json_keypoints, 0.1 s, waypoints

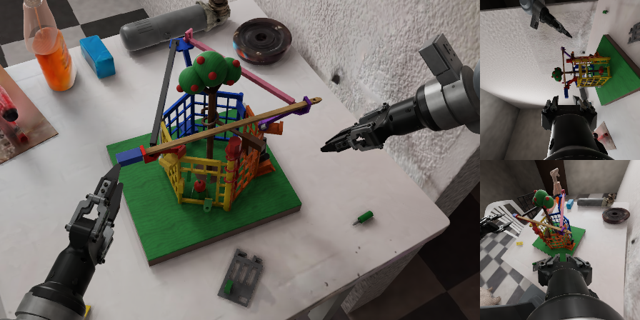R 447 -187 203, 40 52 -76, 54 -80 -26, 19. L 461 156 254, 79 -61 -1, 2 4 -100, 47. Camera 66 184 845, 51 -28 -81, -38 -92 8
{"right": {"points": [398.8, -249.4, 294.1, 436.2, -172.0, 208.1, 457.3, -203.0, 198.1]}, "left": {"points": [365.7, 229.2, 255.0, 461.8, 157.8, 220.6, 460.2, 155.0, 287.9]}}

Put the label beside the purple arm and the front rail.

{"right": {"points": [399.0, -249.6, 293.8, 436.4, -172.3, 207.7, 457.7, -203.7, 197.7]}, "left": {"points": [364.3, 250.3, 258.9, 457.5, 177.8, 218.4, 455.8, 170.1, 286.7]}}
